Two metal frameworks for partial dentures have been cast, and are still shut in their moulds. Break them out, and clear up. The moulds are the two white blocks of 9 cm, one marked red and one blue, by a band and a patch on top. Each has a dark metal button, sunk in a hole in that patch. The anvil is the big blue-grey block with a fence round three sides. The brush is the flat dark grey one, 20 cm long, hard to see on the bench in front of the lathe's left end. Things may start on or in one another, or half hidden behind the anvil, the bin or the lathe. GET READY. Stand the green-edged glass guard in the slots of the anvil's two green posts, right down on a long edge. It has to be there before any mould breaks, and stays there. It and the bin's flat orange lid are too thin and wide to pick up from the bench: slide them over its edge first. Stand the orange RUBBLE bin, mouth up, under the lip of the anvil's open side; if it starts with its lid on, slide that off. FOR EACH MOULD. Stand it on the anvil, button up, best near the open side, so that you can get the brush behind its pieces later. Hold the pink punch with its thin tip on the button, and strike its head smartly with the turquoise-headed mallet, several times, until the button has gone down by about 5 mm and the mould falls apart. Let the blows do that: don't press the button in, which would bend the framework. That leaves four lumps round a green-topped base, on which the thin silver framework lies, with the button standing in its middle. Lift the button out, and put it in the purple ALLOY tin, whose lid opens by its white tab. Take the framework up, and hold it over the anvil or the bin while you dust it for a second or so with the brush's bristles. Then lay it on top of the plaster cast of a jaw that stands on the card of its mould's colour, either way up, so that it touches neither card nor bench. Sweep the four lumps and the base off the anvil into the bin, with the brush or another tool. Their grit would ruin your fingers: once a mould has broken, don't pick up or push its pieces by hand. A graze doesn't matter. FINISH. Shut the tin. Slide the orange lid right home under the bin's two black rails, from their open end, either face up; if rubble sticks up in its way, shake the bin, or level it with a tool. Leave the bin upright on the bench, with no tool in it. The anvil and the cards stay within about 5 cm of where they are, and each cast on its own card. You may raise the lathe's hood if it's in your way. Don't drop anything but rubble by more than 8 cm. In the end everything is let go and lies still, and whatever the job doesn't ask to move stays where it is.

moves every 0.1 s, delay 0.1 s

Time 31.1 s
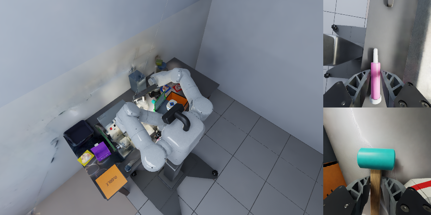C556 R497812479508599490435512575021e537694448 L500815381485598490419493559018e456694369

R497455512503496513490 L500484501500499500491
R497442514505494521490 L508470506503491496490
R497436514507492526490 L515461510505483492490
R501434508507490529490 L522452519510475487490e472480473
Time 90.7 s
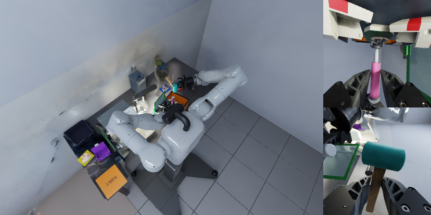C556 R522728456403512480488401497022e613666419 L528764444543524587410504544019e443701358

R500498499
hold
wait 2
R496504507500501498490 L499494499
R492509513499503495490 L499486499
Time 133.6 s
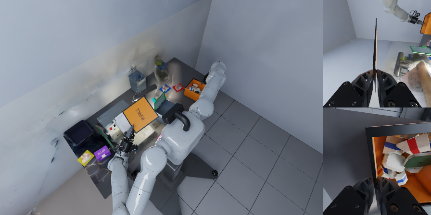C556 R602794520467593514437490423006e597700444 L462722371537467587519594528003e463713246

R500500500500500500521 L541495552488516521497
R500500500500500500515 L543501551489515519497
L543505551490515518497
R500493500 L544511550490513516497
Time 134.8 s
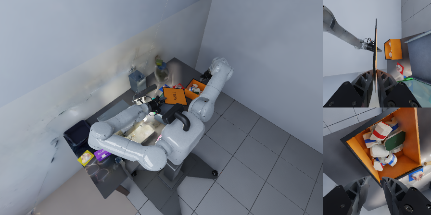C556 R599776514471594520409479464026e599673436 L516739433575523562481597487003e430684333

R487452458489539513500 L536523536498501497497e526514551
R488456451490534516500 L525516526e524505538
R489459447492531519500 L514512517499501500497
R491468440494524522500 L504504509
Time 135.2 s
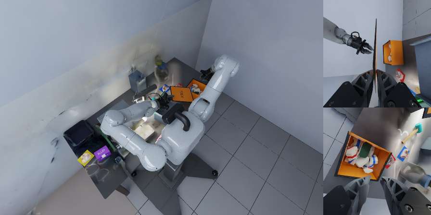C556 R593757497462589524412457521026e596652421 L529748445577523560484597483003e439688352

R491473438498518525500 L501498503e508489507
R490480436501514529500 L499495501e510483506
R489484436504510530500 L498497501
R488490438507507532500 L499497501
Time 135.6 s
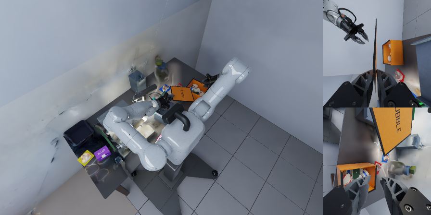C556 R588747472439572533440430540026e601644401 L530749446576523560485597482003e443686356

R487493440508506533500 L499496501
R485499442510504533500 L499496501e509487505
R485502443512503533500 L499498501e511485506
R485505449511502532500
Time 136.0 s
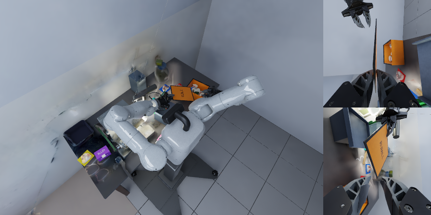C556 R583745446416533544479407531026e618655381 L530748446577522560485597483003e444684356

R486508454511501529500
R490507469508501520500e521553466
R494506482505501513500e511540465 Le510489505
R498501495504502506500 Le509489505
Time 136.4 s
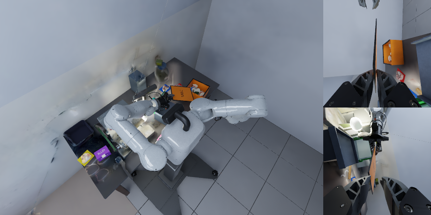C556 R578747430411500546510402520026e629674370 L530748446577523560484597483003e445683357

hold
hold
hold
hold
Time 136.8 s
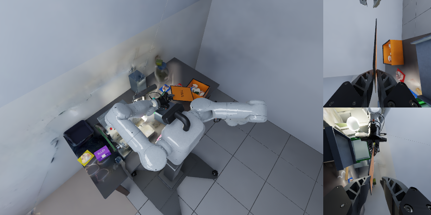C556 R578748429412494547515402516026e630679366 L530749446577523560484597483003e447680358

hold
hold
hold
hold
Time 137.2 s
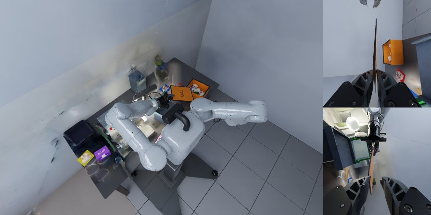C556 R577747429412494547515403516026e630680366 L530748446577523560484597483003e447680358

R494504502
R488509505
R479511508500499501500
R474512510500498502500e505524495
R473505511e504521494
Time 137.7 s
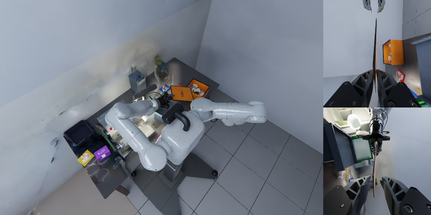C556 R572752431412495547515403517026e631683366 L530748446577523560484597483003e447680358

R475497513
R479496511
R482497508
R490498505
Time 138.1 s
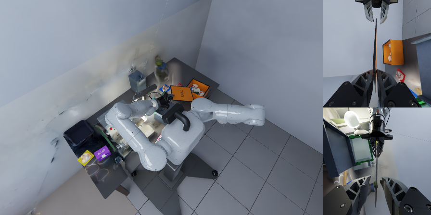C556 R563752436412493547516403517026e632688366 L530748446577523560484597483003e447680358

R496499501
R499500500500500500474
R499500500500500500474
R499500500500500500488
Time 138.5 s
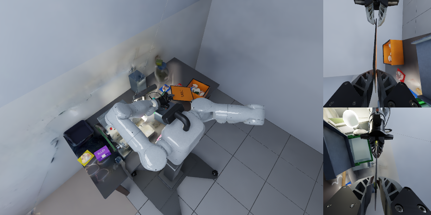C556 R561752436412493546516403516008e633689366 L530748446577523560484597483003e447680358

hold
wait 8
L500500499500500500516
L500500499500500500516
L500500500500500500512
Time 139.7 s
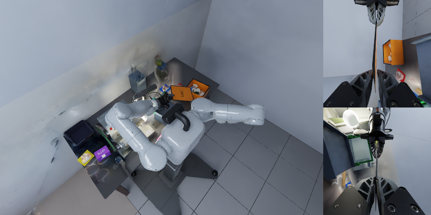C556 R561752436412493546516403516003e633689366 L530748446577523560484597483011e447680358

hold
hold
hold
hold
L493498494500498500522
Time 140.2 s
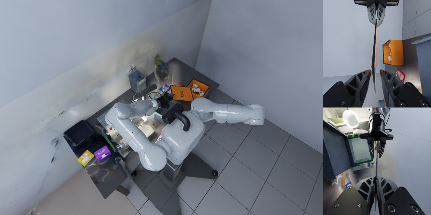C556 R561752436412493546516403516003e633689366 L530748446577523560484597483018e447680357

L486496489500496500522
R501506501500503499498 L483495486500495500511
R502513502501506498498 L483495485500495500500
R505528504502514495498 L490498490
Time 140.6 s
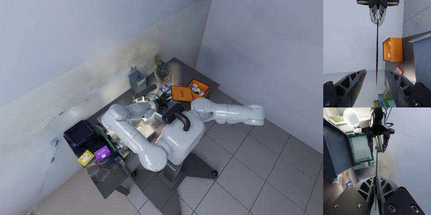C556 R561753437413494549516402516003e633691365 L524747442573522564485597483039e444677354

R507540506503520494498 L497500496
R508549507503525494498
R507555508504528492498
R506551506504526494498e485554475
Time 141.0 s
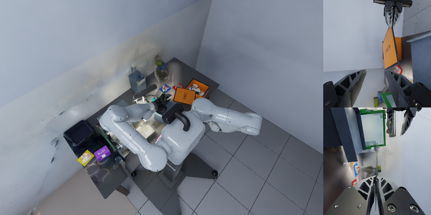C556 R565771440431500573507400507003e631703357 L523746441572523565485597483039e443676351

R504545506503523495498e482552480
R501532504502515497498
R500520503501510499498
R500509502501505499498
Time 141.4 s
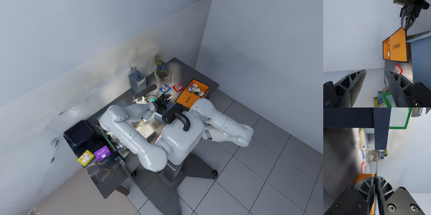C556 R567787442454501589501400501003e625721349 L523746441572523565485597483039e442676351

R499503500
hold
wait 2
R503501505
R506501510
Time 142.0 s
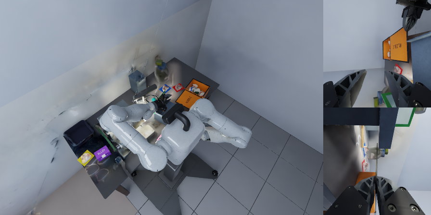C556 R567789442457501590500400501003e623724348 L523746441572523565485597483039e442676351

R505503510
R503505507
R501504503
R501501502
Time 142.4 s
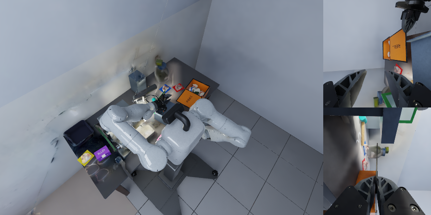C556 R569790445457500590500400501003e624725350 L523746441572523565485597483039e442676351

R503501504
R504501506
R507500510
R508500513
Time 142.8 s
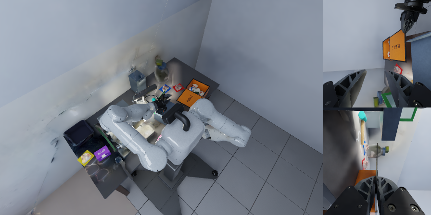C556 R570790447457500590500400501003e624725351 L523746441572523565485597483039e442676351

R509501513
R508501512
R505500508
R502500504
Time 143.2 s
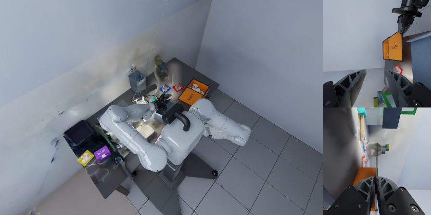C556 R573790451457500590500400501003e625725353 L523746441572523565485597483039e442676351

hold
hold
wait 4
R505501507 L495499495497499499469
R509501513 L490497490493497498469
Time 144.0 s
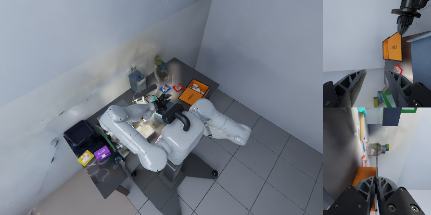C556 R574790452457500590501400501003e625726354 L522746440572523565486597482032e442675350

R517501524 L479495477486495496482
R522501532 L471492466480493494500
R525500536 L462490457477490492500
R524500536 L459489451476490491500e484481431
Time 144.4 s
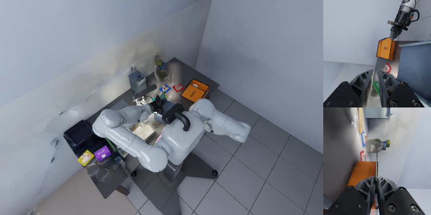C556 R581790462457500590501400501003e627727359 L512744430568533565496591458007e438669337

R521501532 L457491449477489490500e486489425
R518501527 L458490450479488489500
R513501519 L459492448480488489500
R510500514 L458492449482488488500
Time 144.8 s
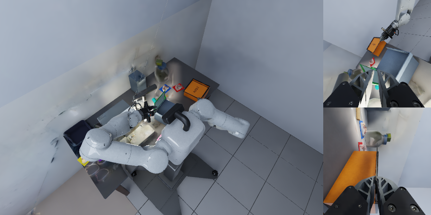C556 R589790474457500590501400501003e628729366 L494741409564545562518570431007e434664308

R505501507 L458494449484488487500e508519421
R502501503 L458496448485488487500e512532419
R501501500501500499516 L460495448488487486500
R501501500501500499516 L460496449489486486500
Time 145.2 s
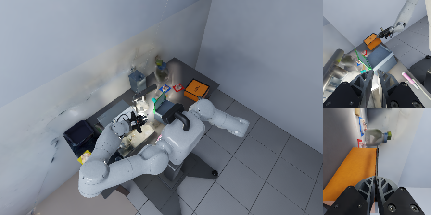C556 R591790477457500590501400501003e628729368 L479740389562549560539548421007e437669280

R503500494500500500540 L461497448491486485500
R505500487500500500540 L458498447493485485500e539477475
R512498476500500500540 L455506445493485485500
R516496469500500500530 L456514446494486485500
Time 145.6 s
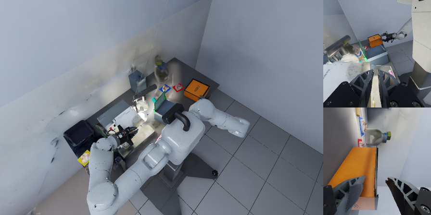C556 R592789474457500590500400500055e628727366 L463739365562543566564523426007e450672259

R517485473499500499517 L464528458496490485500
R515473480499500499506 L470538469499494486500
R511473488 L481546485501500487500
R508481492 L486551496502504490500
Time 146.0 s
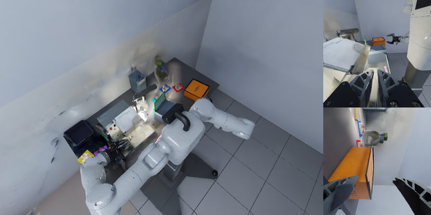C556 R598782465456501590500400501078e630719360 L450750350563532571574506433007e450677258

R504490496 L491537503503505493500
R503497498 L493523505502503497500
L495510504
L498503501
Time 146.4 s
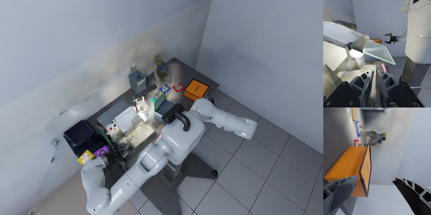C556 R599779464456501590500400501078e630715358 L447763351569524568570501429007e443699258

hold
hold
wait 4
L504500504
L509500510
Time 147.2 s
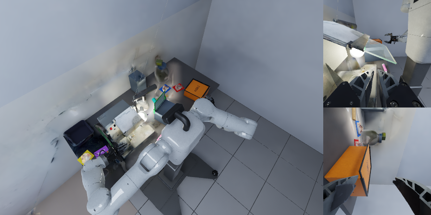C556 R600779464457501590500400501078e630715358 L447763351569524568570501429007e443700258

L518499518
L524499524
L522492518500500498500
L517485509
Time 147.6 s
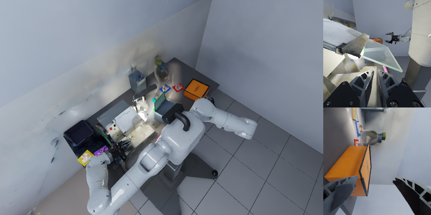C556 R600779464457501590500400501078e630715358 L454764358569525568570501429007e443700258

L512475498498500498500
L513466493497501496500
L514458494498501496500
L512457496498500496500
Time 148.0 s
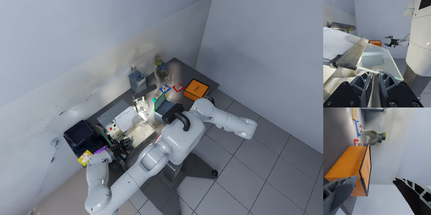C556 R600779464457501590500400501078e630715358 L457754357569525568571495430006e445689258

L509457498498499496500
L508457500498498496500e517459505
L505456502497497496500e519462505
L503457504497497496500
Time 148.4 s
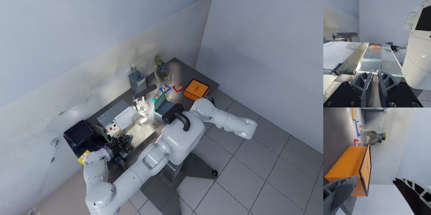C556 R600779464457501590500400501078e630715358 L458738356567525570574487434005e451672259

L500456508498497497500
L497457510498497497500
L497463511499497498500
L496469510500498498500
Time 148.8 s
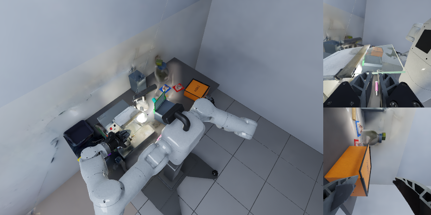C556 R600779464457501590500400501078e630715358 L456723358563527572577479440006e458663260

L496473510500498498500
L494474511500498499500
L494477510500498500500
L495479509501498500500
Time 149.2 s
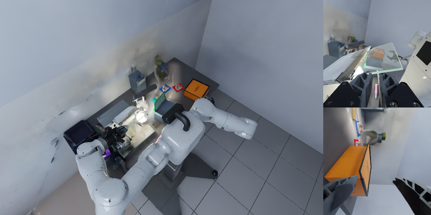C556 R600779464457501590500400501078e630715358 L454715361561528574579474444006e461660260

L498485506e501505495
L500490504e499507495
L498495497503501500500
L496499491503501500500
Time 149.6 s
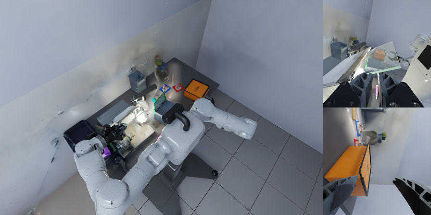C556 R600779464457501590500400501078e630715358 L453712362561528574579474445006e461660260

L488504483500501501500
L485507477498501502500
L478504475492500507500
L475501474485500511500e510491501
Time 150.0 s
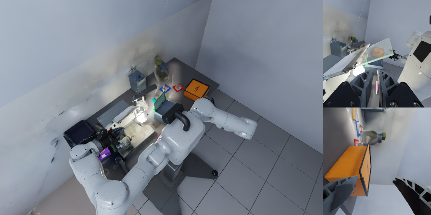C556 R600779464457501590500400501078e630715358 L448713354562532572579475443006e462660259

L479498481488500510540e507494501
L486497489493500506540
L493499494496500503540
L497499498499500501539
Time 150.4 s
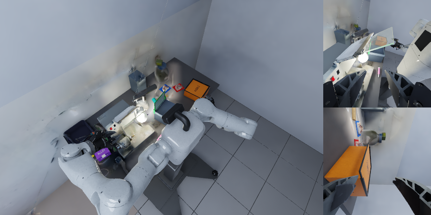C556 R600779464457501590500400501078e630715358 L441713347557549566581476447045e465657260

L500500500500500500526
L500500500500500500511
hold
hold
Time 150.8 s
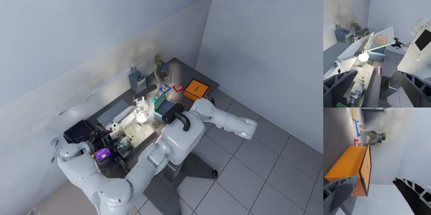C556 R600779464457501590500400501078e630715358 L441713347557549566581476447077e465657260

hold
hold
hold
hold
